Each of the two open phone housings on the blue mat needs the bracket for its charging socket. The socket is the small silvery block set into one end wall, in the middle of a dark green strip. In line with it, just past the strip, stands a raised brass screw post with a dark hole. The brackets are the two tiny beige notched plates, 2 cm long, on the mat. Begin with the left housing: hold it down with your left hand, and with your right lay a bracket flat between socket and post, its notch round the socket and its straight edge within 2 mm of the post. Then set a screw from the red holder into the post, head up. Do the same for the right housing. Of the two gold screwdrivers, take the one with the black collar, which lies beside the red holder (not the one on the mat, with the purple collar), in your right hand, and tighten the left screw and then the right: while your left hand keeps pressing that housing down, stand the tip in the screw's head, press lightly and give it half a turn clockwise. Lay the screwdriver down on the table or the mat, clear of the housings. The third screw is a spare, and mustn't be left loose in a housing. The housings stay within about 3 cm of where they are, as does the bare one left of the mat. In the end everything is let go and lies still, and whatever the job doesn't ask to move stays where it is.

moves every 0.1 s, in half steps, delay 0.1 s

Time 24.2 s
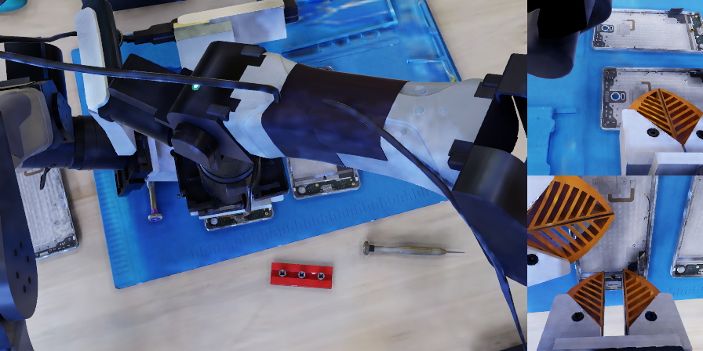C571 R493691308501600500598499521018 L487691328586547519522500402000

R502504509 L495518495496500507500
R502504509 L495518495496500507500
R500502508 L493518496496500507500
R500500508 L493518496496500507500
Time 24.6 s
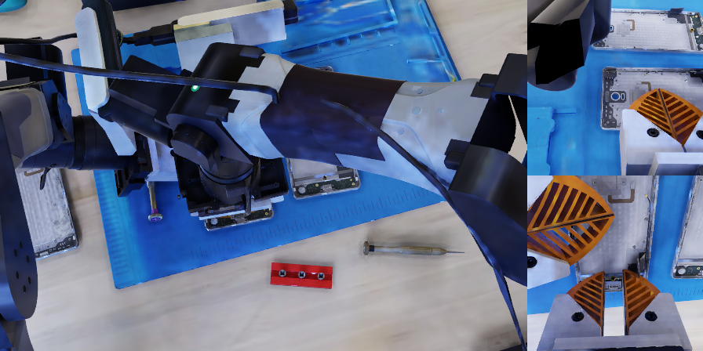C571 R493692308501600499598499521018 L487691328586547519522500402000

R500500508 L493518496496500507500
R500498508 L495518495496500507500
R498498508 L495518495496500507500
R498498506 L495518495496500507500
R497498503 L493518496496500507500
R497496503 L493518496496500507500
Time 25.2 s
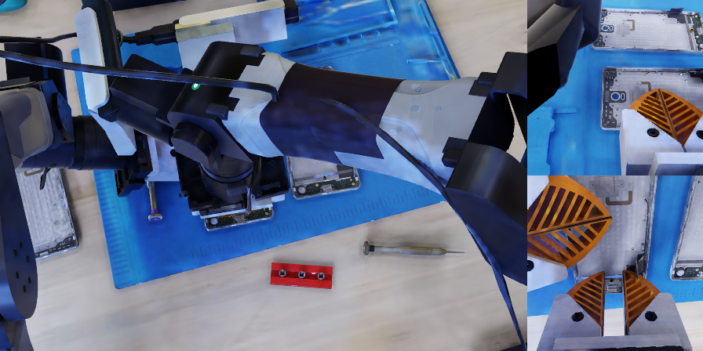C571 R493692308502600499598499521018 L487691328586547519522500402000

R497496503 L493518494496500507500
R497496503 L495518495496500509500
R497496503 L495518495496500507500
R497496503 L493518494496500507500
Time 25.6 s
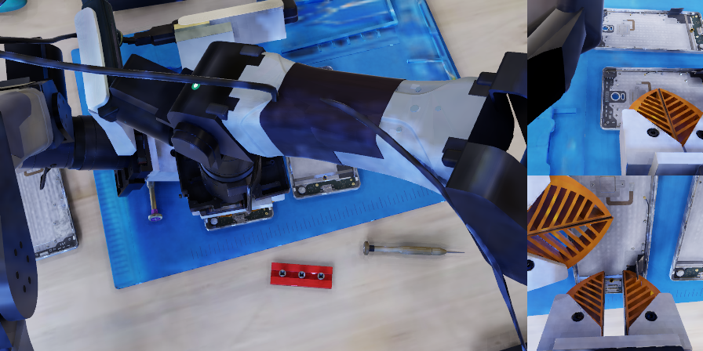C571 R493692308502600499598498522018 L487691328586547519522500402000

R497496503 L493518496496500507500
R497498503 L493518494496500507500
R495498503 L495518495496500509500
R495498503 L493518494496500509500
R495498503 L493518494496500509500
R495500503 L493518496496500509500
R497500503 L493518496496500509500
L493518496496500509500
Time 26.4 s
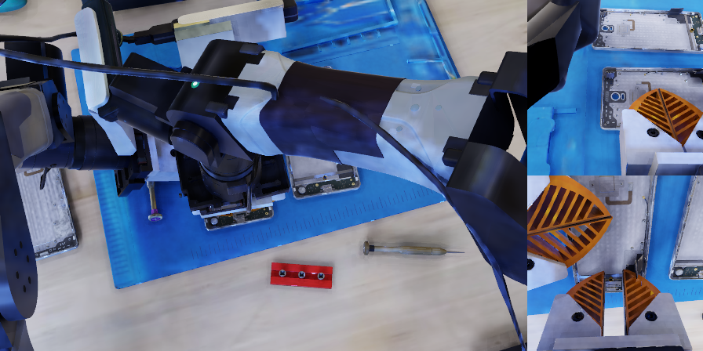C571 R493691308502600499598498522018 L487691328586547519522500402000

R498488501 L493518496496500509500
R498474501 L493518496496500507500
R499456502 L493518496496500507500
R504444501 L493518496496500509500
R519454492 L493518496496500509500
R528464487498500493500 L493518494496500509500
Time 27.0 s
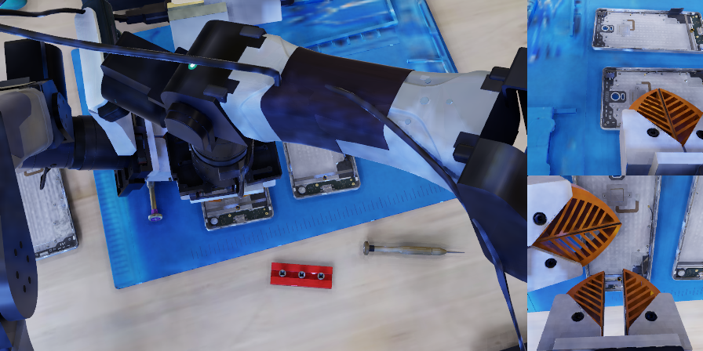C571 R490687311499600501598501521018 L487691328586547519522500402000

R531474485497498495500 L493518496496500509500
R528474487 L493518496496500509500
R522476487 L493518496496500509500
R523482483 L493518496496500509500
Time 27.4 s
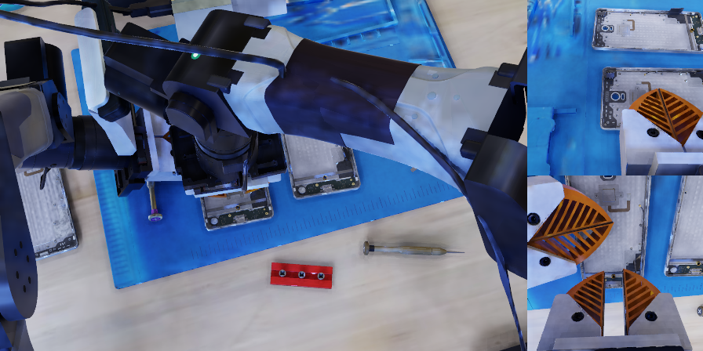C571 R492685312499600501598500520018 L487691328586547519522500402000

R520492478 L493518496496500509500
R519498474497498495500 L493518496496500509500
R517500474 L493518496496500507500
R513502474 L493518496496500509500
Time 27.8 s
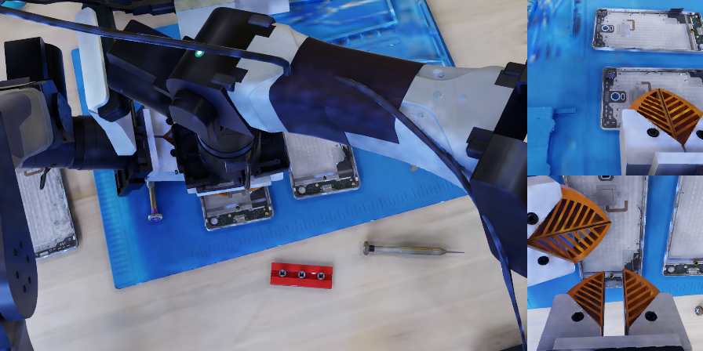C571 R492685312500600500598500520018 L487691328586547519522500402000

R514502477 L493518496496500509500
R514500477 L493518496496500509500
R514498477 L493518496496500507500
R515498475 L493518496496500507500
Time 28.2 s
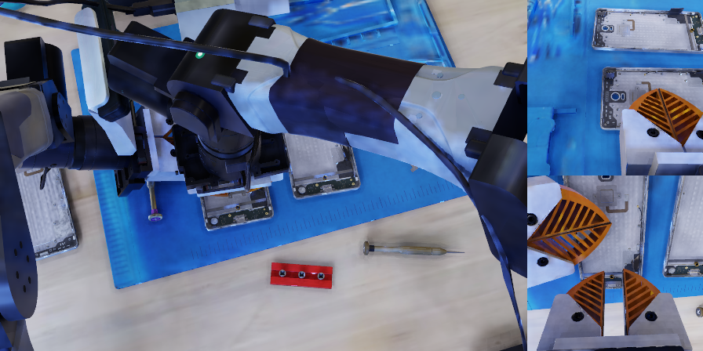C571 R492686312500600501598500520018 L487691328586547519522500402000

R517498475 L493518496496500509500
R514494479 L493518494496500509500
R507490487 L493518496496500509500
R503488495 L493518496496500507500
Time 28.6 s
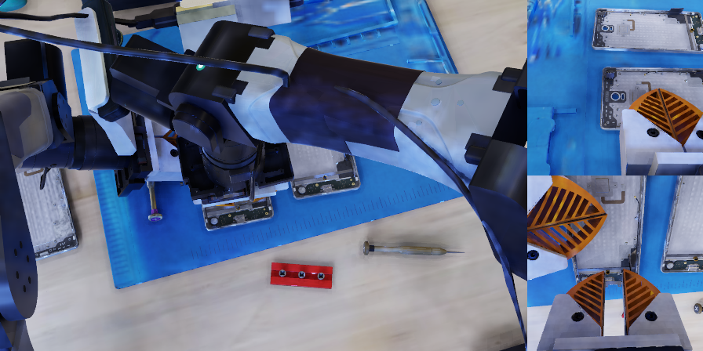C571 R494686310501600500598499521018 L487691328586547519522500402000

R505496497 L493518496496500509500
R505502497 L493518496496500509500
R505504497 L493518496496500509500
R503504497 L493518496496500509500
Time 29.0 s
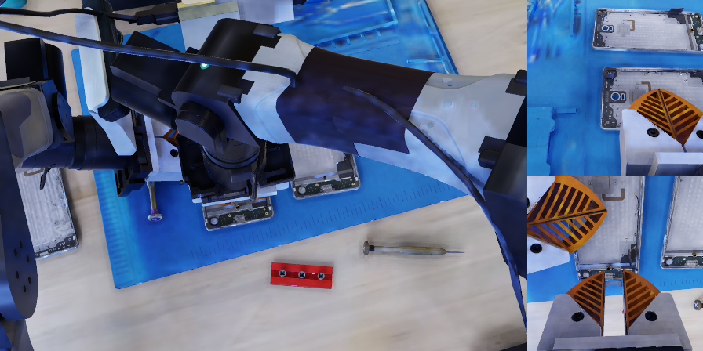C571 R494685310501600500598499521018 L487691328586547519522500402000

R502504499 L493518496496500509500
R501504498 L493518496496500509500
L493518496496500509500
L493518496496500509500
L493518496496500509500
L493518496496500509500
L493518496496500509500
L493518496496500509500
L493518496496500509500
L493518496496500509500
L493518496496500509500
L493518496496500509500
L493518496496500509500
L493518496496500507500
R498506499 L493518496496500509500
R497510497 L493518496496500509500
R495518495 L493518496496500509500
R493524494 L493518496496500509500
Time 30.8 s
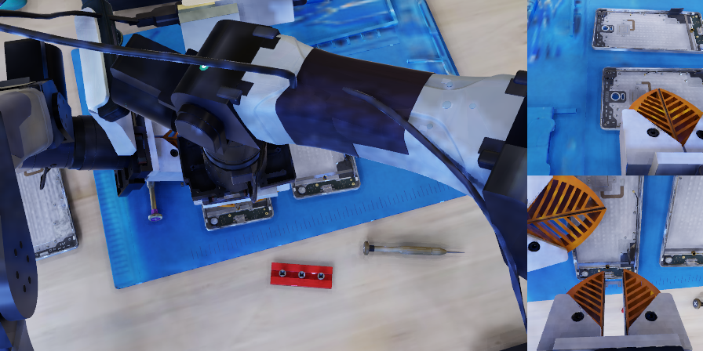C571 R494685309501600500598499521018 L487691328586547519522500402000

R490526497 L493518496496500509500
R487522501 L493518496496500509500
R489520503 L493518496496500509500
R489522501 L493518496496500509500
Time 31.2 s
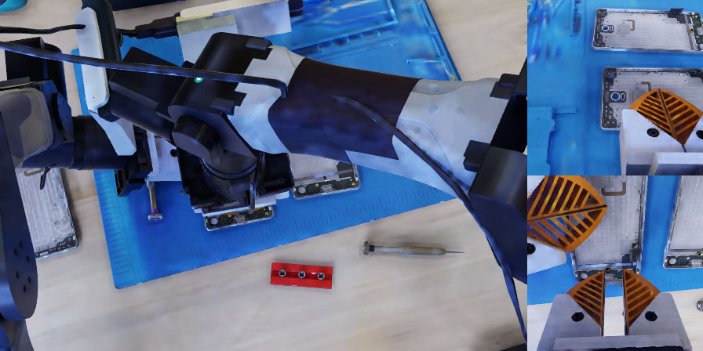C571 R494688308502600499598498521018 L487691328586547519522500402000

R491522502 L493518496496500509500
R491520502 L493518496496500509500
R491514504 L493518496496500509500
R493508504 L493518496496500509500
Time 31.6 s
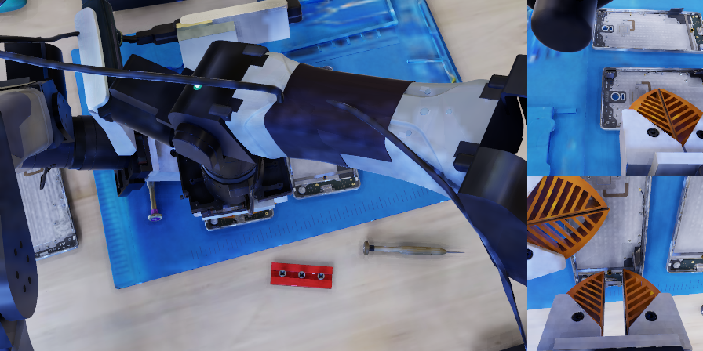C571 R494690307502600499598498521018 L487691328586547519522500402000

R493506504 L493518496496500509500
R495506503 L493518496496500509500
R495506503 L493518496496500509500
R495506503 L493518496496500509500
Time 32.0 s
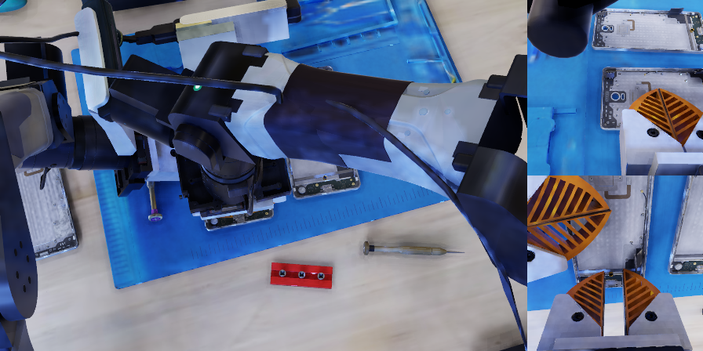C571 R493690308501600500598499521018 L487691328586547519522500402000

R497504503 L493518496496500507500
L493518496496500509500
L493518496496500509500
L493518496496500509500
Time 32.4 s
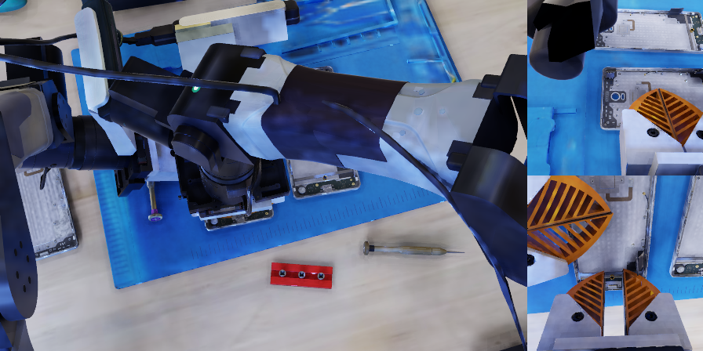C571 R493691308501600500598499521018 L487691328586547519522500402000

L493518496496500509500
R498500501 L493518496496500509500
R500502500 L493518496496500509500
R499502502 L493518496496500509500
R499504502 L493518496496500507500
R501504504 L493518496496500509500
R502504509 L493518496496500509500
R502504509 L493518496496500509500
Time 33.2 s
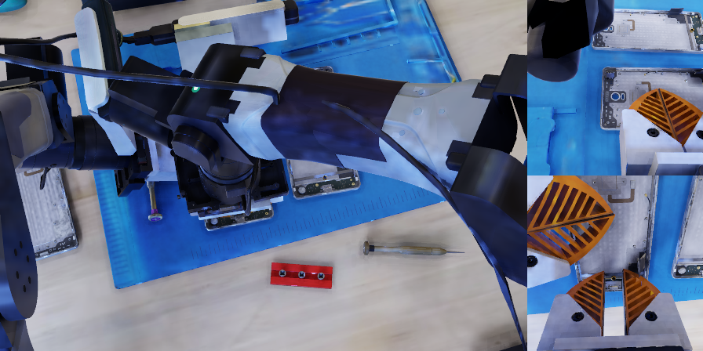C571 R493692308501600500598499521018 L487691328586547519522500402000

R500502506 L493518496496500509500
R500498506 L493518496496500509500
R500498506 L493518496496500509500
R500498506 L493518496496500509500
R498498506 L493518496496500509500
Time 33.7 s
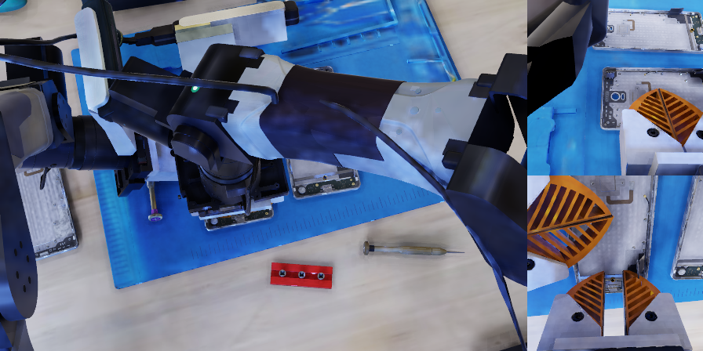C571 R493692308501600500598499520018 L487691328586547519522500402000

R499498504 L493518496496500509500
R499498504 L493518496496500509500
R499498504 L493518496496500509500
R499498504 L493518496496500509500
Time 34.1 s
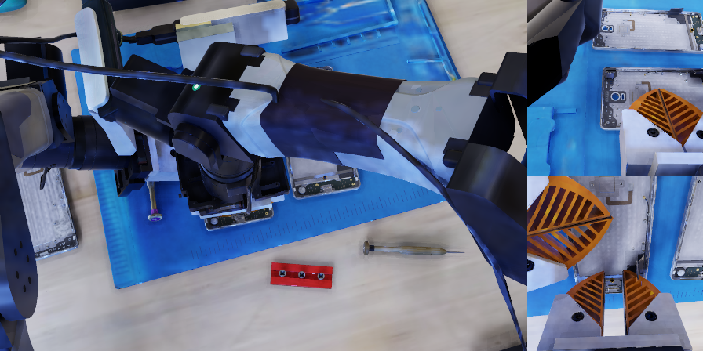C571 R493692308501600499598499521018 L487691328586547519522500402000

R499498504 L493518496496500509500
R499498504 L493518496496500509500
R499498504 L493518496496500509500
R499498504 L493518496496500509500
R499498504 L493518496496500509500
R499498504 L493518496496500509500
R497498503 L493518496496500509500
R497498503 L493518496496500509500
R497498503 L493518496496500509500
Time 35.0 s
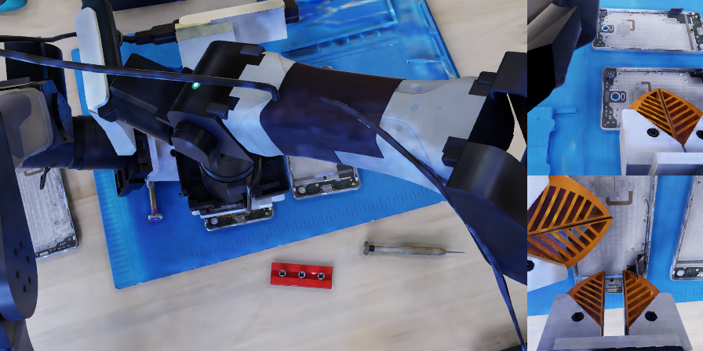C571 R493692308502600499598499521018 L487691328586547519522500402000

R497498503 L493518496496500509500
L493518496496500509500
L493518496496500509500
L493518496496500509500
L493518496496500509500
R499498502502500501514 L493518496496500509500
R499498502500500500513 L493518496496500509500
R500494500500500500508 L493518496496500509500
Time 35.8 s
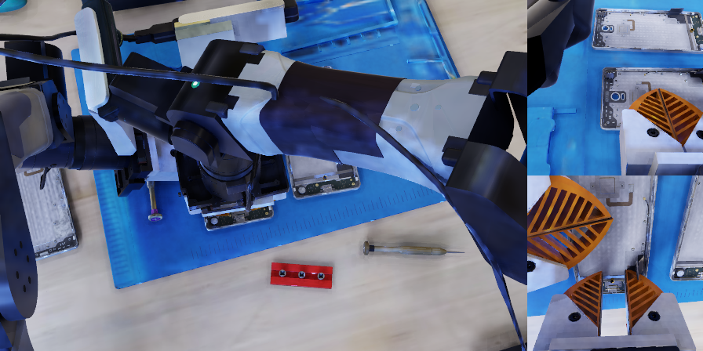C571 R492691310501600500598499521030 L487691328586547519522500402000

R502490492 L493518496496500509500
R503488488 L493518496496500509500
R505484487 L493518496496500509500
R508488484495498497500 L493518496496500509500
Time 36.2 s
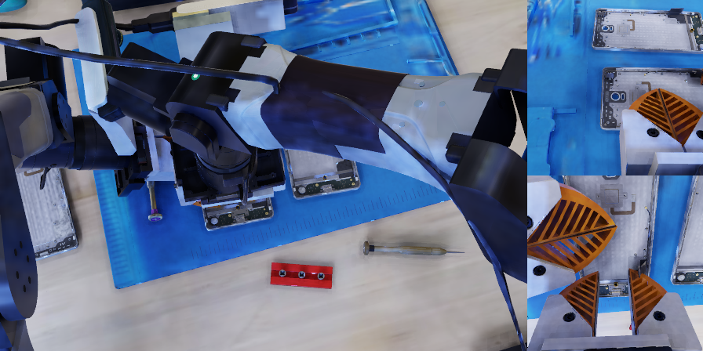C571 R491690311499600502598501520030 L487691328586547519522500402000

R511492482495498495500 L493518496496500509500
R513494483495498495500 L493518496496500509500
R511494482495498497500 L493518496496500509500
R511496482495498497500 L493518496496500509500
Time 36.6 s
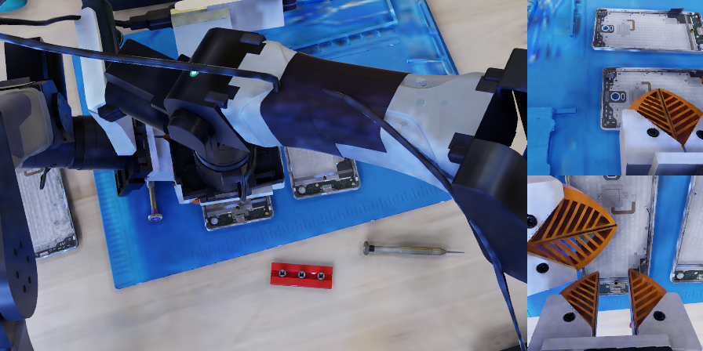C571 R491689311500600502598500520030 L487691328586547519522500402000

R511496482495498497500 L493518496496500509500
R508496484495498497500 L493518496496500509500
R505496487 L493518496496500509500
R503496490 L493518496496500509500
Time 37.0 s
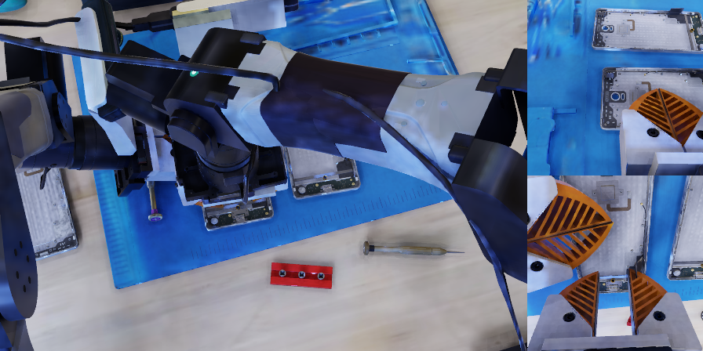C571 R493689310502600500598498520030 L487691328586547519522500402000

R500496494 L493518496496500509500
R497496495 L493518496496500509500
R497496495 L493518496496500509500
R497498497 L493518496496500509500
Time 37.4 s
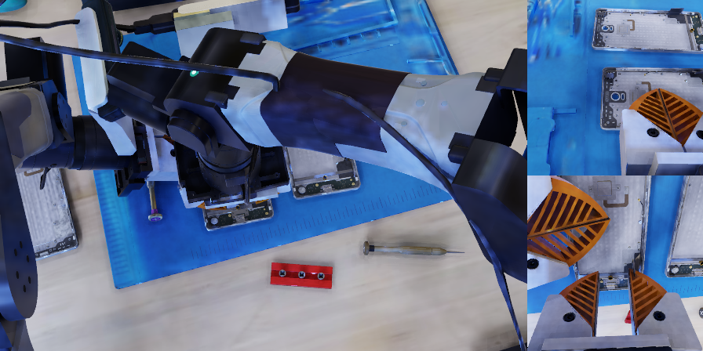C571 R493689310502600499598498520030 L487691328586547519522500402000

R497498497 L493518496496500509500
R498498499 L493518496496500509500
L493518496496500509500
L493518496496500509500
L493518496496500509500
R498490499 L493518496496500509500
R498482499 L493518496496500509500
